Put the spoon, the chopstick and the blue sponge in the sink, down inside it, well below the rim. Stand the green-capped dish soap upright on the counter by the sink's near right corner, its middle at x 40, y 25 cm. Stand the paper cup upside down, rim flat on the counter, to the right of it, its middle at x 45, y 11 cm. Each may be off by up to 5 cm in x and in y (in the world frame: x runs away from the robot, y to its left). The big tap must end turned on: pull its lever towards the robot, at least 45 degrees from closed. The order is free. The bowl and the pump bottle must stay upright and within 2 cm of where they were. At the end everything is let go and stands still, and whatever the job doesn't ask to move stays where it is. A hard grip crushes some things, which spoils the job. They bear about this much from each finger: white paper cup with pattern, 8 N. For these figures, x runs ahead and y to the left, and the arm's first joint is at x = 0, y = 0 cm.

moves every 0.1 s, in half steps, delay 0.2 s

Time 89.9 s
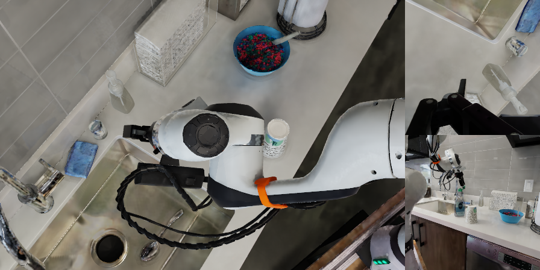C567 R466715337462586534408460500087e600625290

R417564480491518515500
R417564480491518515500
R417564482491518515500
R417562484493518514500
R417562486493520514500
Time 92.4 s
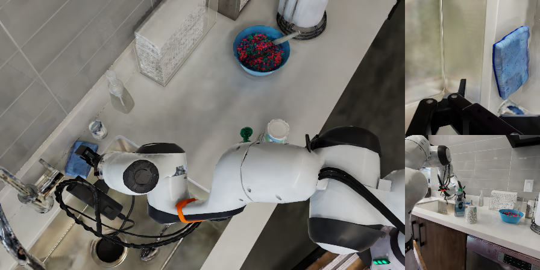C567 R424757336449579533432439541087e561664293

R490504495
R492502493
R494502494
R494502494
R494504494
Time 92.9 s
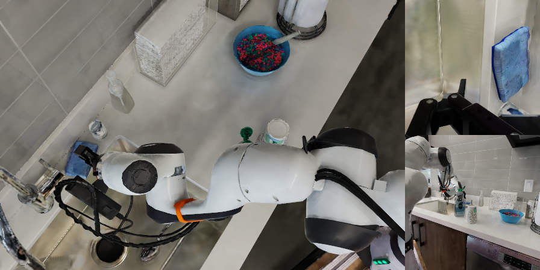C567 R423758336448579534433438541087e560666293

R496502494
R498502494
R498500496
hold
hold
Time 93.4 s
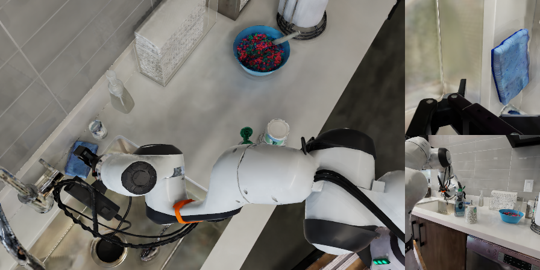C567 R422758335448579534434438543087e560667293

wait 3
R494518506
R485534511
R477548516
R470556522
R470552522
R472546520
